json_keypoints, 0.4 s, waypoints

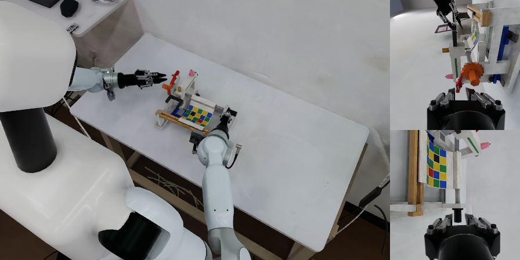R 596 -122 135, 83 23 -50, 50 4 86, 31. L 631 200 143, 56 -83 4, 8 1 -100, 27. Camera -99 -422 1183, 46 30 -84, 52 -85 -2
{"right": {"points": [496.2, -150.4, 195.1, 583.5, -123.3, 113.2, 609.3, -121.2, 157.5]}, "left": {"points": [564.4, 299.2, 138.2, 633.1, 199.8, 119.6, 629.2, 199.5, 166.7]}}

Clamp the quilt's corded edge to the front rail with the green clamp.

{"right": {"points": [472.5, -216.0, 169.6, 526.9, -141.1, 84.0, 573.5, -144.3, 146.1]}, "left": {"points": [563.9, 298.7, 137.9, 632.8, 199.3, 119.5, 628.9, 199.3, 167.2]}}
